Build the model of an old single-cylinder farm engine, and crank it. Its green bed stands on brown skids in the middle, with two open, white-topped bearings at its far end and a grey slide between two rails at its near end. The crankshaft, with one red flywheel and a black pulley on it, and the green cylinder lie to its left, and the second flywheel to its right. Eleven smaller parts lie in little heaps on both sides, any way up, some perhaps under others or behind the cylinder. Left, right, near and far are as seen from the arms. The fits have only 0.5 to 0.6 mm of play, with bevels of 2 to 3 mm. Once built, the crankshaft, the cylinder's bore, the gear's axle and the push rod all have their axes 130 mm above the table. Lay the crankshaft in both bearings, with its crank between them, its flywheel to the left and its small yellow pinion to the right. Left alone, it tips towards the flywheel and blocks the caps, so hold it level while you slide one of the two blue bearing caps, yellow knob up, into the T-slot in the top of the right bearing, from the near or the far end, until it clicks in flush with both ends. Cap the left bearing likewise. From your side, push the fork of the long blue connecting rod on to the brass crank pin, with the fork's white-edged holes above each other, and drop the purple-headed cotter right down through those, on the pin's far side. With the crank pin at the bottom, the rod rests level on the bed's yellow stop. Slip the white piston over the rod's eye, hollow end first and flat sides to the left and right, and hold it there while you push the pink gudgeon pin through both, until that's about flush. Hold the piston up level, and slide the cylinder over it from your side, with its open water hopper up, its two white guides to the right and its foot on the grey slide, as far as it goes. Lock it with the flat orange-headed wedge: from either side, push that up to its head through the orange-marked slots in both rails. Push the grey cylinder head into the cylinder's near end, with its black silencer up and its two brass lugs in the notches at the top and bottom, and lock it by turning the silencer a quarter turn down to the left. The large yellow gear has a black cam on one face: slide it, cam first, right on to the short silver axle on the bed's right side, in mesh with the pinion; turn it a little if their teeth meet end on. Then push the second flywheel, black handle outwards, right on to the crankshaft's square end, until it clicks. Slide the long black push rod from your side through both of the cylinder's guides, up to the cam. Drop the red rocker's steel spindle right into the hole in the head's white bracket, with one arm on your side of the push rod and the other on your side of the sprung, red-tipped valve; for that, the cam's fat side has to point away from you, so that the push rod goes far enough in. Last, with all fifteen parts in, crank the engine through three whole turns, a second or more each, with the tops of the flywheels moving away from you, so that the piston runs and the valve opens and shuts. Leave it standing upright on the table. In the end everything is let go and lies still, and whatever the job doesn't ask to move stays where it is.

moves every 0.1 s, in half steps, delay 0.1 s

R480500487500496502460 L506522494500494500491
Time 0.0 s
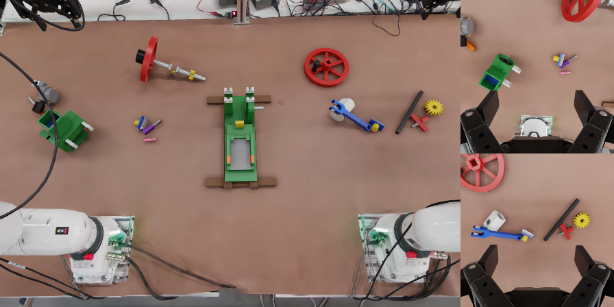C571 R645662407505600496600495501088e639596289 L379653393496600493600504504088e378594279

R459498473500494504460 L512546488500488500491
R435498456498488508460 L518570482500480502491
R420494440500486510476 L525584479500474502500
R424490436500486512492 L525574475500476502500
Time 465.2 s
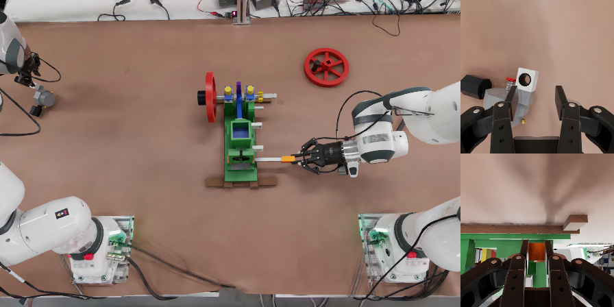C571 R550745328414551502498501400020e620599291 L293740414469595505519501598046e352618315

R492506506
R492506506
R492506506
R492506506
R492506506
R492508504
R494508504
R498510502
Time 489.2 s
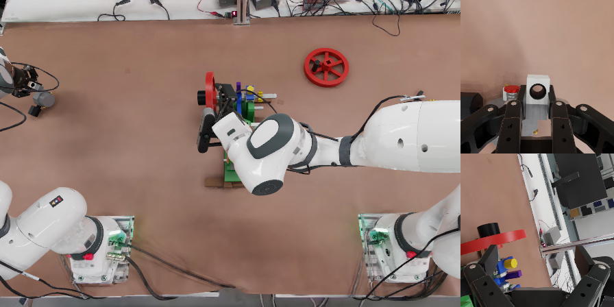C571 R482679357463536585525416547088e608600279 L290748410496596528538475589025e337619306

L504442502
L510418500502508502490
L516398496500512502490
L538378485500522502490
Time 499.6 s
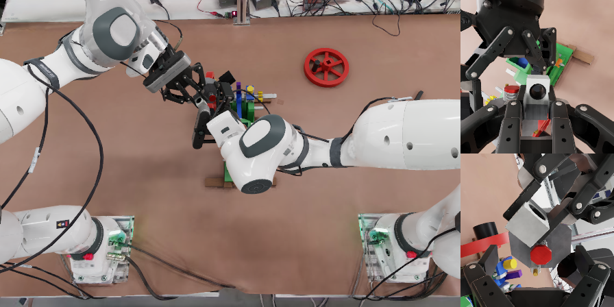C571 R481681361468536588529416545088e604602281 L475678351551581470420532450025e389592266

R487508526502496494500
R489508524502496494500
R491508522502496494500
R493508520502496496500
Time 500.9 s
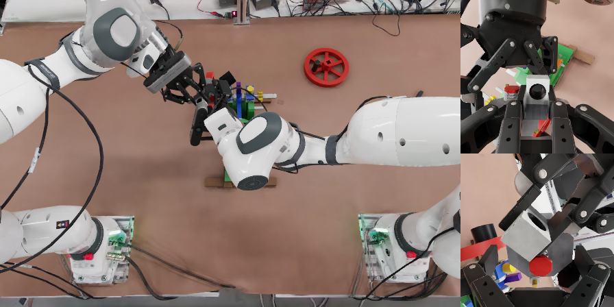C571 R480682363469536588529415545088e602603282 L475678350551580470420532450025e389592266

R496504508
R496502506
R498502504
hold
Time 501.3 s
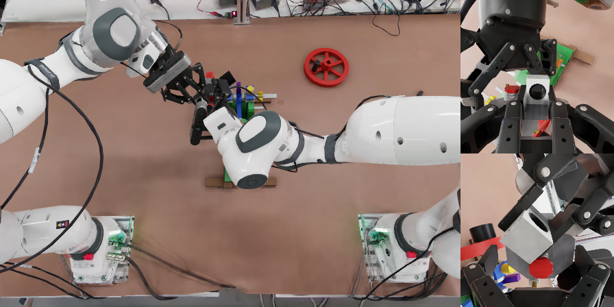C571 R480682364469536588527415545088e602603283 L475678350551580469420532450025e389592266

hold
R498500502500496498460
R498500502500496498460
R498500502500498500460
R498500498500498500460
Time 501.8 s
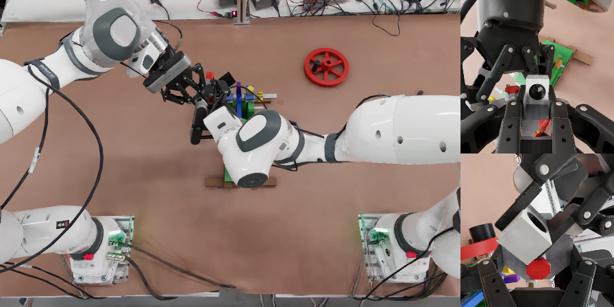C571 R480682364468536588527415545071e602603283 L475678350551580469420532450025e389592266

R498498498502498500460
R498498498502498500460
hold
hold
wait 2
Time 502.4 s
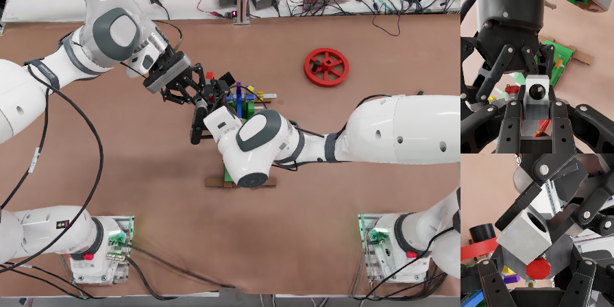C571 R479682364468536588527415545071e602603283 L475678350551580469420532450025e389592266

hold
hold
hold
hold
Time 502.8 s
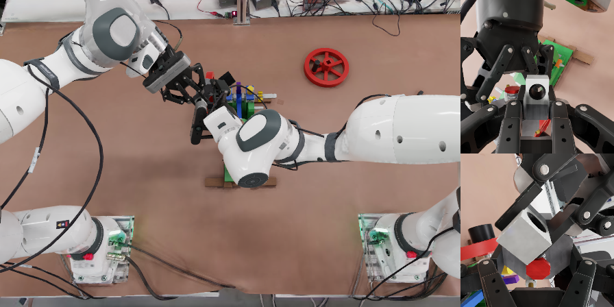C571 R479682364468536588526414544071e602603283 L474678350551580469419532450025e389592266

hold
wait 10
L500500502500500500518
L500498502500500500518
L500498502500500500518
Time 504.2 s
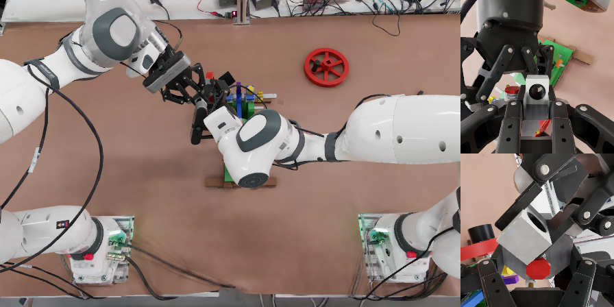C571 R479683364467536587526415545071e602603283 L475678350551580469420532450033e389592266

L500502500498500502510
R504492508 L496508498
R504492508 L496508498
R504492508 L496508498
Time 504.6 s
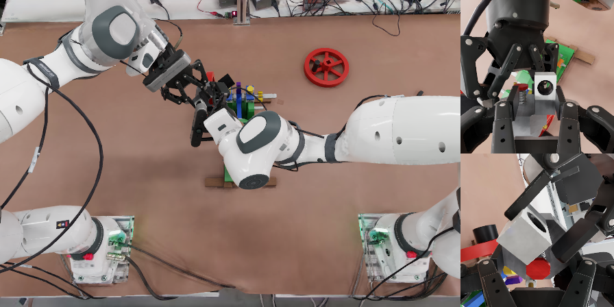C571 R479683363467536587526415546071e602603283 L475677351551580470420533450043e389592266

R504492508 L496508498
R504492508 L496508498
R504492508 L496508498
R504492508 L496508498
R504492508 L496508498
R504492506 L496508500
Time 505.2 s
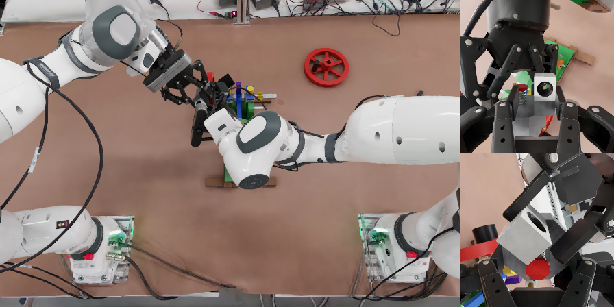C571 R479683363467536587526415545071e602603283 L475677350551580469420532450043e389592266

R502494506 L496508500
R500494504 L496508502
R500494502 L496506502
R500494502 L496504502
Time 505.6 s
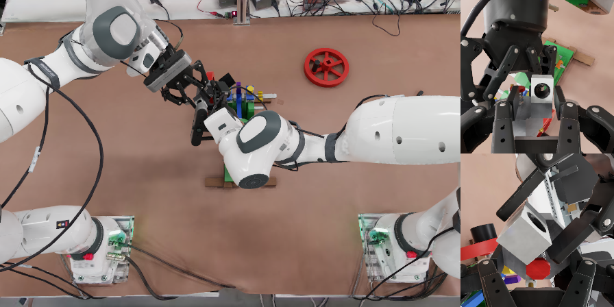C571 R479683364468536588527415545071e602603283 L475677350551580469420532449043e389592267

R500494502 L496504502
R500494502 L496504500
R500494502 L496504500
R500494502 L496504500
R500496502 L496504500
L496504500
L496504500
hold
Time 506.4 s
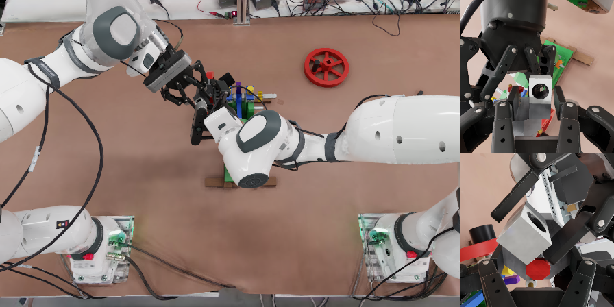C571 R479682364468536588527415545071e602603283 L475678350551580469419531450043e389592267

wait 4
R506502490 L494492504
R512506482 L490482508
R523510469500500496490 L482470514
R533514455502500492490 L476458517
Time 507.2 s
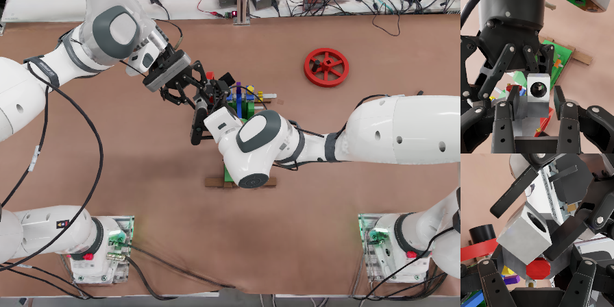C571 R480683363468536588526415545071e602603282 L474677351550581468419531450043e388592267

R544510435506502484490 L463448523502496500500
R550506419511504478490 L453442527502494502500
R550494407513504470490 L435460526502486506500
R553486403515506464490 L419480524504478510500
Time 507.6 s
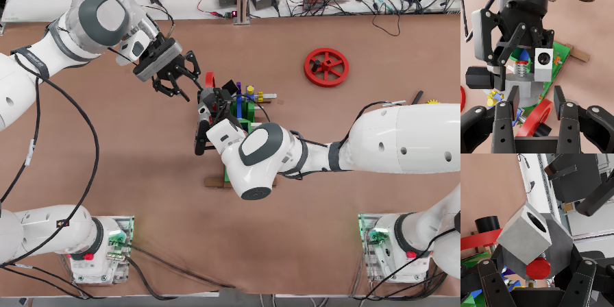C571 R484684353472533590518410539071e604601278 L467670356550581469420530447043e387592267

R548484419513506466490 L424494516506478510500
R548488427513506464490 L418512506506472512500
R550496431513506460490 L414528498508468514500
R550502441511506462490 L418532494508466516500
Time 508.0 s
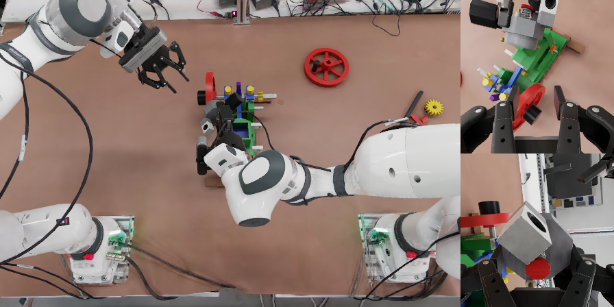C571 R488681344477529593506405531071e605600274 L458671360550582474425526440043e387592265

R550512437511506462490 L416542498510464516500
R552518433513508460490 L414546502510462516500
R550522437511508464490 L420544504510466514500
R548534431511508460490 L418548508510462514500
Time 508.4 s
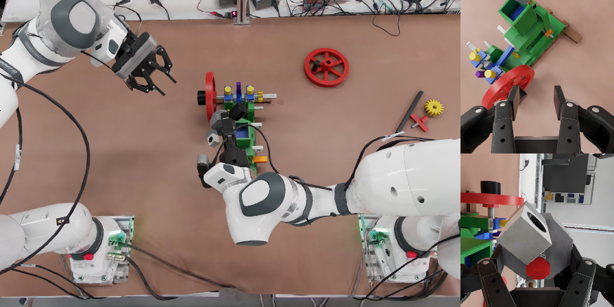C571 R493681335484524596491403523071e604600271 L447678363548586482434522429043e388592261

R548546427513508458490 L418552512510460514500
R540548437511506462490 L430542508510464514500
R536562435511508458490 L428536504510470512500
R534572433513508454490 L428530502510472512500
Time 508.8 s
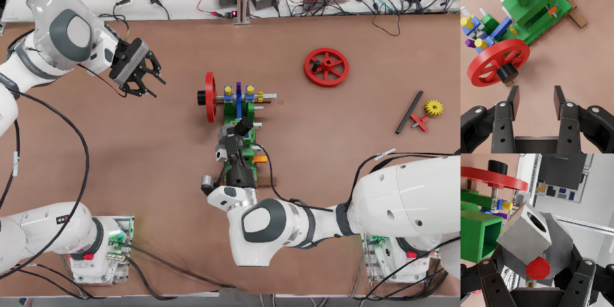C571 R499685325490517598474405514071e601602269 L438686367545589491445520419043e388592258

R527564449511508462490 L440518498510478508500
R525572445511510458490 L440512494508482508500
R524576441513512454490 L442506490508484506500
R519562452511510462490 L452500489508486506500
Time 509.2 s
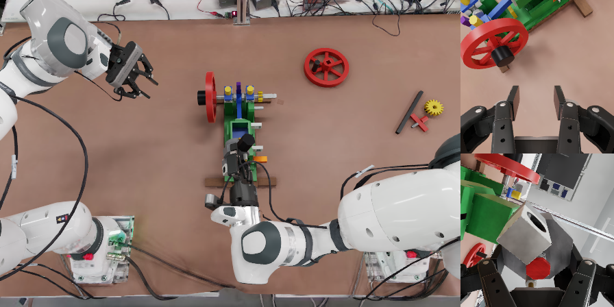C571 R502691319494511599459409507071e595605268 L432689368544590495450519415043e388592257

R513572448511510460490 L464498487508488506500
R513582446513512458490 L474496487508492506500
R513572456511512462490 L480496485508494504500
R511586456511512464490 L482496488508494504500
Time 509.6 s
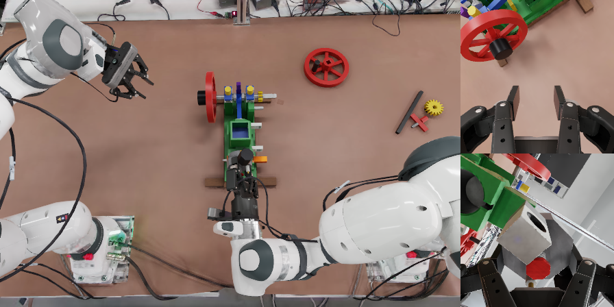C571 R503700311496503600444417500071e585613266 L430689368543590496452519414043e388592256

R509594458509512464490 L482496488506494504500
R509576468507512472490 L482496488506494504500
R508576482507512474490 L482496488506494504500
R508576496507512474490 L482496488506494504500
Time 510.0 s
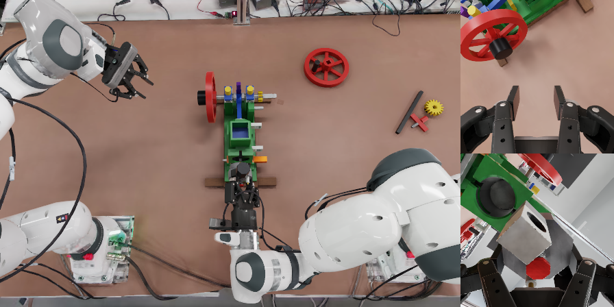C571 R503711308498499600436423498071e577621265 L429689368543590496452519414043e389592255

R508572510505510478490 L482496488506494504500
R508566518504508484490 L484494488508496504500
R506548514504506488490 L490494490506496502500
R504540514504504490490 L496494492
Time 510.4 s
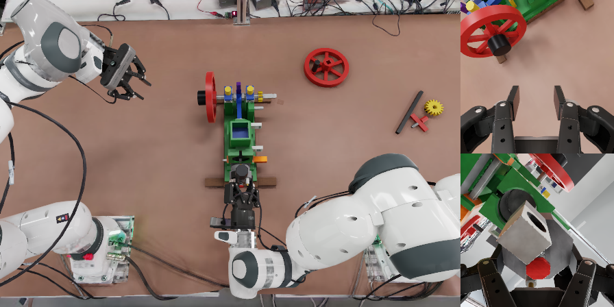C571 R504718310501498600432427499071e573626265 L427689367542591498453520414043e389593253

R504534510502504492490 L502496496
R504530508502504494490 L504496500
R504532508502502494490 L506496502
R502532508500502494490 L506496502
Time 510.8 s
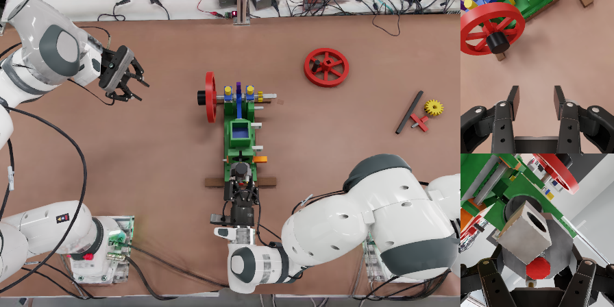C571 R504720313502497600431427499071e571628266 L426689366541591499454520414043e390593251

R504536508500502494490 L508496500
R504532504 L508498500
R504534506 L508498500
R504536508 L508498500
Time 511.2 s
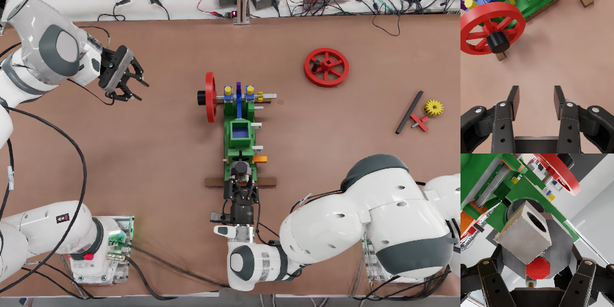C571 R504721314502496600431428499071e570629266 L426689366541591499454520414043e390593251

R504536508 L508498500
R504532506 L508498500
R504530502 L508498500
R504526500 L506498500
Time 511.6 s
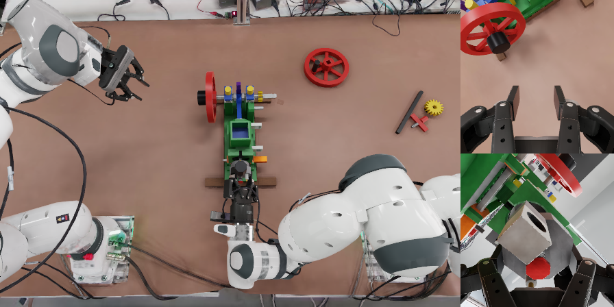C571 R504723315502496600430428499071e570630266 L427689366541591499454520414043e390593251

R504526500 L504498500
R506524500
R506524498
R506524498
R506524500 L504500500
R506524498 L504500500
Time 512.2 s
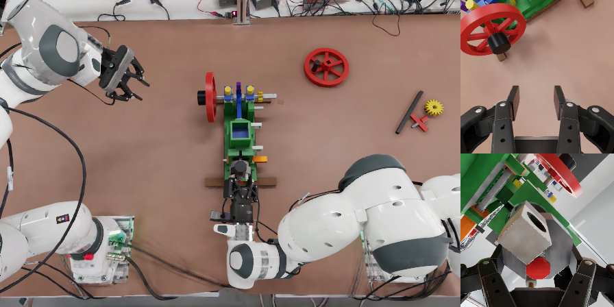C571 R504723315502496600431428499071e570630266 L427689366542591499454521414043e389593251

R506524498
R506524500
R506524500
R506524498
R506524498
R506524500
R506526504500500496490
R506526510502498494490
R506526516
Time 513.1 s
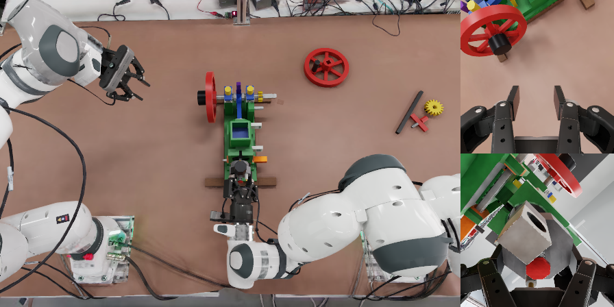C571 R503723315502496600431428498071e570630267 L427689366542591499454521413043e389593251

R508528518
R510526514
R510524508
R510524502
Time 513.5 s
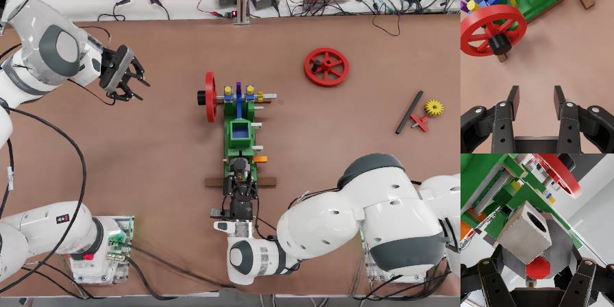C571 R503723318501495600430428497071e569631267 L427689366542591500454521413043e389593251

R510522500
R510522498
R510522498
R510522498
R510522498
R510520498
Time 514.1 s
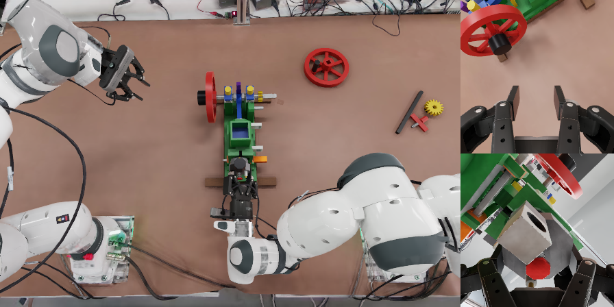C571 R503724318501495600430429497071e569631267 L427689366542591500454521413043e389593251

R508516500
R506508500
hold
R502496500
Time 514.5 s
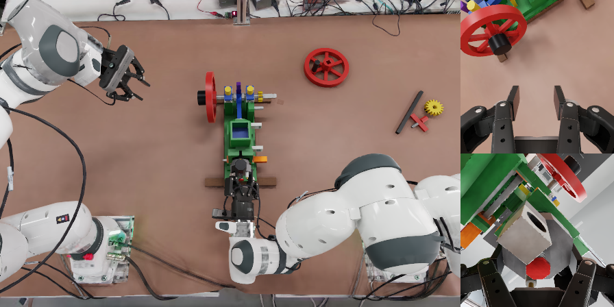C571 R504727317501495600429430498071e568632267 L427689366542591500454521414043e389593251

R500494500
R500494500
R500494500
R500494500
R500494500
R500494500
R500494500
R500494500
R500494504
R500494508
R500494514
R500494518
R500494518
R498496518
